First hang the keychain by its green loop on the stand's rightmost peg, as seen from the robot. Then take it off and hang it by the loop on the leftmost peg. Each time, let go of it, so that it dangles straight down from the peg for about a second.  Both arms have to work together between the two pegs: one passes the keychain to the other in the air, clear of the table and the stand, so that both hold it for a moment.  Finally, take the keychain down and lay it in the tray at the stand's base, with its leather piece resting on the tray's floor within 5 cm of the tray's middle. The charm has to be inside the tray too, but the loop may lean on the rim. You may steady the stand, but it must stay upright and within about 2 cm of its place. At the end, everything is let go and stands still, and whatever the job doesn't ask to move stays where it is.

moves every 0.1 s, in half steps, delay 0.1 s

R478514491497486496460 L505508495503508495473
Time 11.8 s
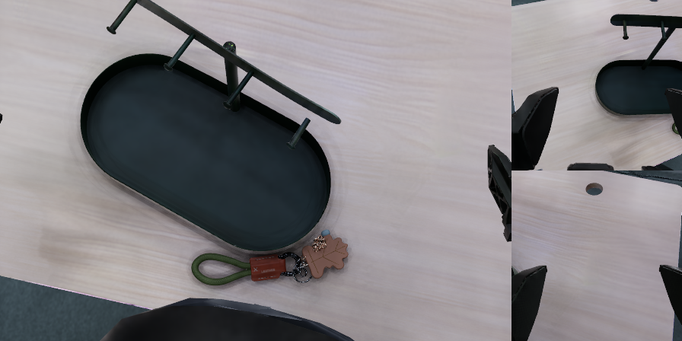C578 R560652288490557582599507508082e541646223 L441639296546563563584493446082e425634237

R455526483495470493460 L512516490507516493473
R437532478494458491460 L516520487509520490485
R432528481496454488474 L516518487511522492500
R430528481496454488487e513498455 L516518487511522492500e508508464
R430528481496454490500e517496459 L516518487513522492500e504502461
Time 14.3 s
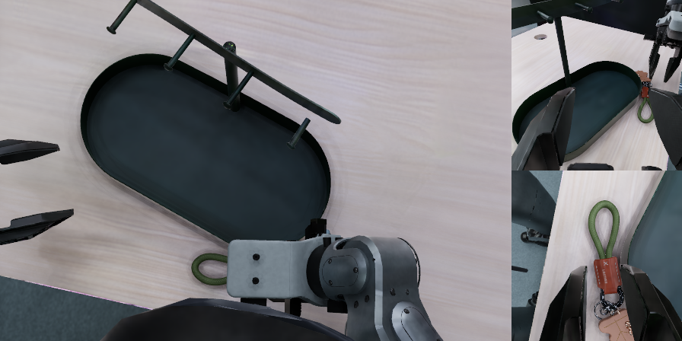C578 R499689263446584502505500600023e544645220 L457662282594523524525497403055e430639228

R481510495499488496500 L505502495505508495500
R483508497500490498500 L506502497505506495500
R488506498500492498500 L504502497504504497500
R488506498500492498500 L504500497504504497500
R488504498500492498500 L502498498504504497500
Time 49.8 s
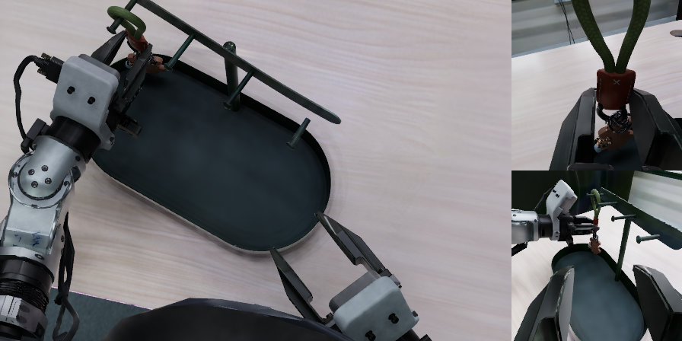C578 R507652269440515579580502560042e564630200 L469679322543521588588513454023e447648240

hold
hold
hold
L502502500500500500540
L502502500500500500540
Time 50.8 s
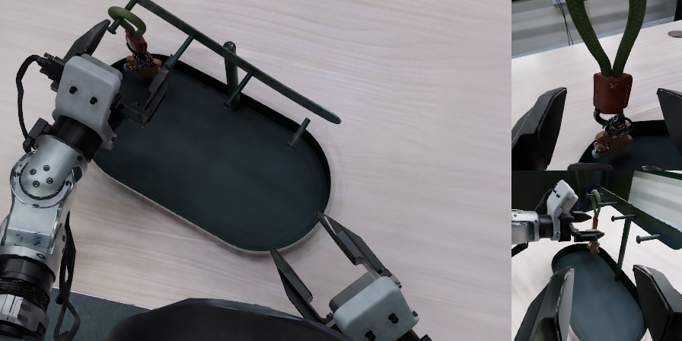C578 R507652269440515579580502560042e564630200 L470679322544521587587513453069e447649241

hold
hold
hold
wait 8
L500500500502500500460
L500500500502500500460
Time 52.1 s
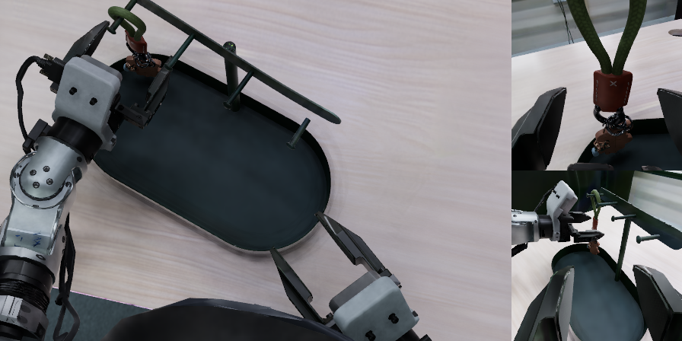C578 R507652269440515579580502560042e564630200 L470679322544521587587513453062e447649240

L498500500500500500460
L500498502500500500463
L500498502500500500476
L498498502500500500477
L498498502500500500477
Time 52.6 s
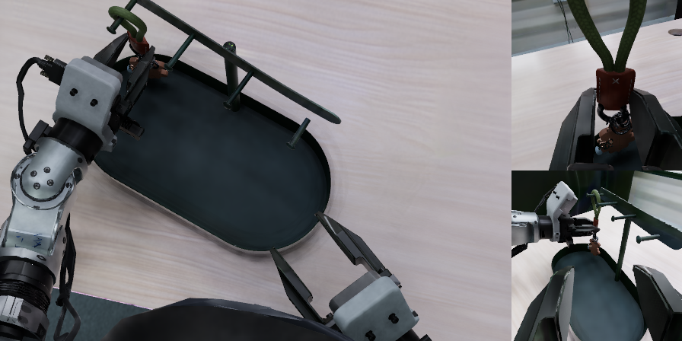C578 R507652269440515579580502560042e564630200 L470679322544521587587513453023e447649240

L500498502500500500477
hold
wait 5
L498492500
L498486498
L495484495
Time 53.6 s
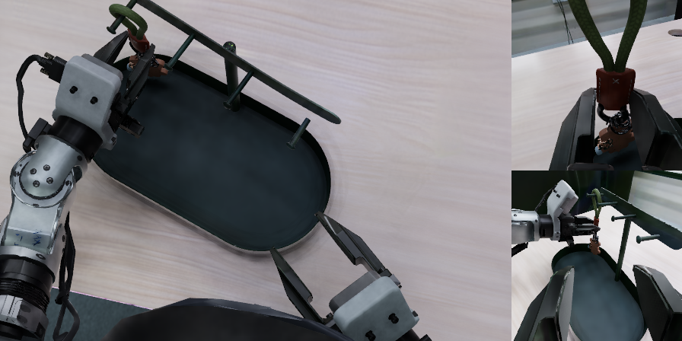C578 R507652269440515579580502560042e564630200 L470678322544521587587513453023e447648240

L493486493
L490490489
L485494484
L483498481
L480496479
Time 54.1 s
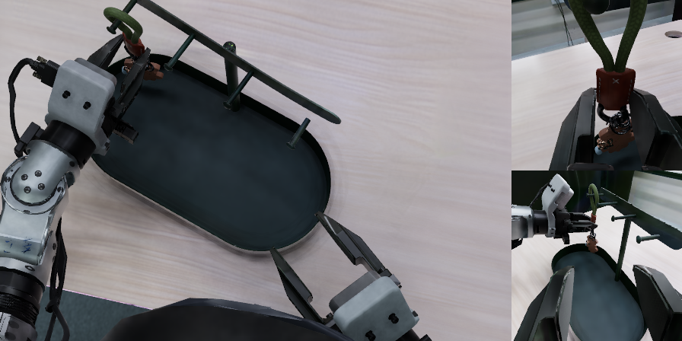C578 R507652269440515579580502560042e564630200 L469676320545522587587514452023e445648237

L483496481
L485496482
L487498486
L490498491
L490498491
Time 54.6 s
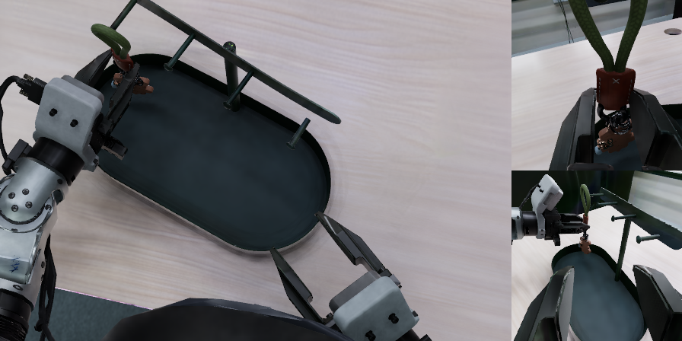C578 R507652269440515579580502560042e564630200 L467676316544522587587513453023e443648233

L488498490
L487498486
L487498486
L490498489
L491498495
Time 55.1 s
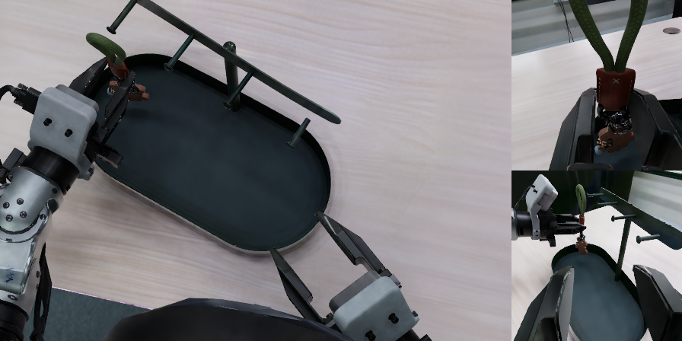C578 R507652269440515579580502560042e564630200 L466676314544522587587513453023e442647231

L491500497
L491500497
L491500497
L491502497
L494502499
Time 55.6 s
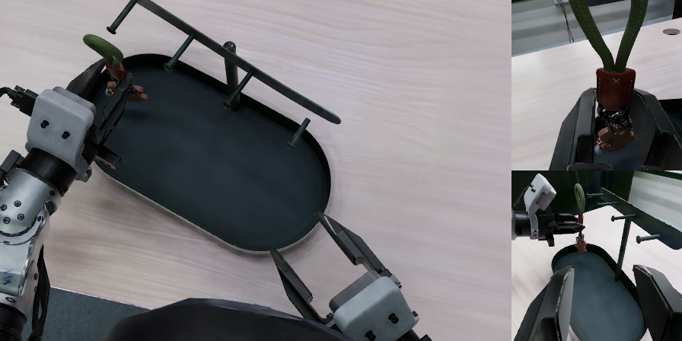C578 R507652269440515579580502560042e564630200 L465676313544521587587513453023e442647231

hold
hold
hold
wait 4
L500504490494514499490
L499506480488528498490
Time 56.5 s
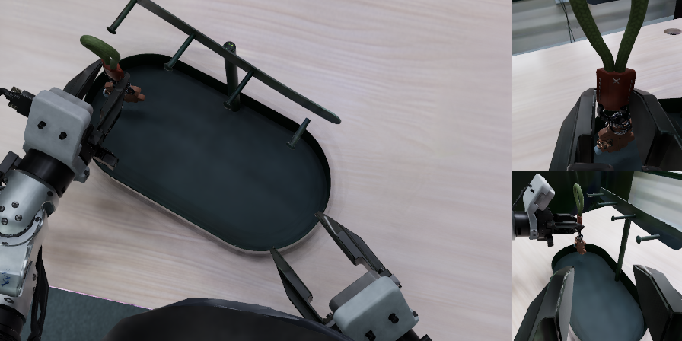C578 R507652269440515579580502560042e564630200 L465676313545521587587513452023e441647231

L497508472481534497490
L497512470479536495490
L501514469480536499490
L501514471480536501490
L511516470481536507490
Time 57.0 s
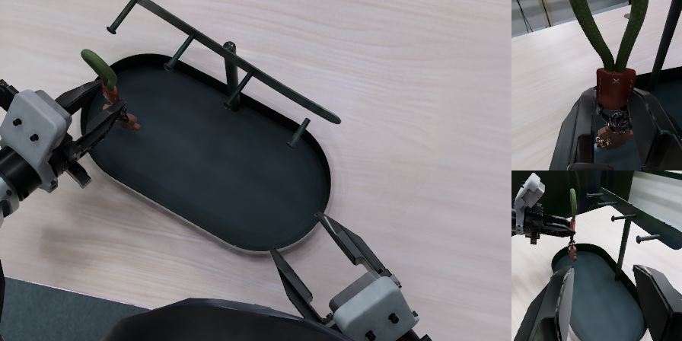C578 R507652269440515579580502560042e564630200 L464678307566531569571505430023e435644233

L517520469480536512490
L525524469481536517490
L528526471483534521490
L529530469486534525490
L530530471486534527490
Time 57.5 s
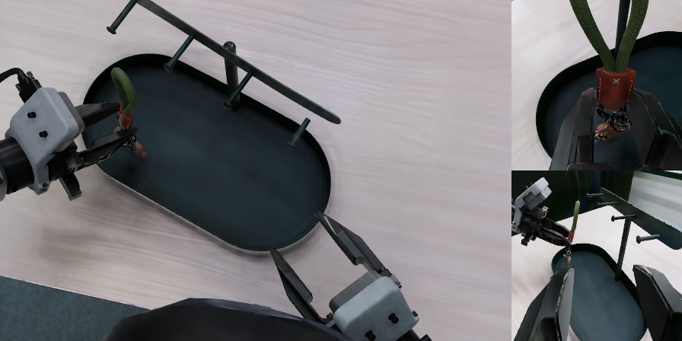C578 R507652269440515579580502560042e564630200 L468682301577546544550501413023e432641238

L530532473487534529490
L528538471485530531490
L530542471486528535490
L528544475488526537490
L527548479491522540490
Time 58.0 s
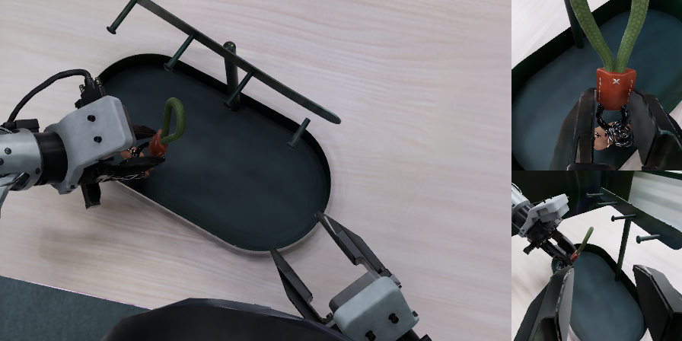C578 R507652269440515579580502560042e564630200 L475688295573565521527500404023e432639243

L524548484491518540490
L516534489495512529490
L515530491496508527490
L515528495496506527490
L518524499498508527490
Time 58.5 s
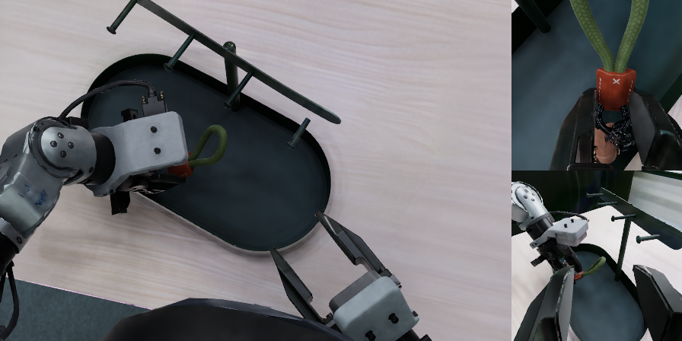C578 R507652269440515579580502560042e564630200 L480696291558581508516499401023e435640248

L510518500499504520490
L508514501499504516490
L509510503500504514490
L509510505501504516490
L507512503501502516490
